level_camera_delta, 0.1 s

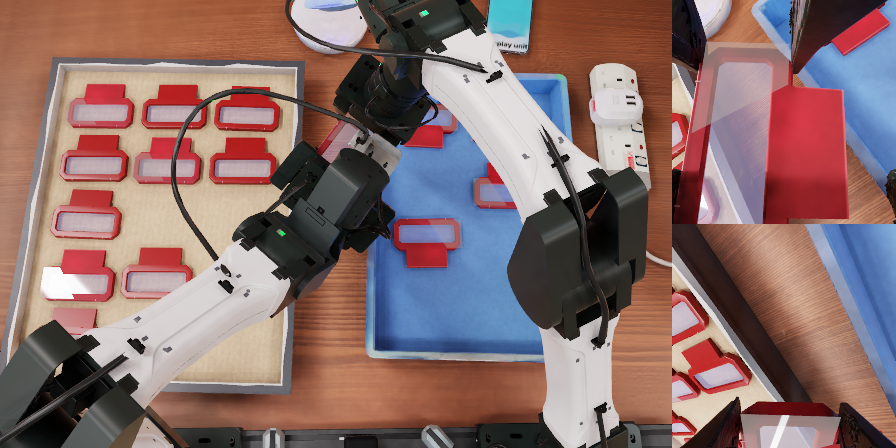R 22 749 368, -34 94 4, 79 31 -52, 45. L -2 763 301, 15 71 68, 78 34 -53, 91. Camera 888, -1 95 30, 100 1 0

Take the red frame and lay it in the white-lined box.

R500496500501500500486 L500489506503501498499
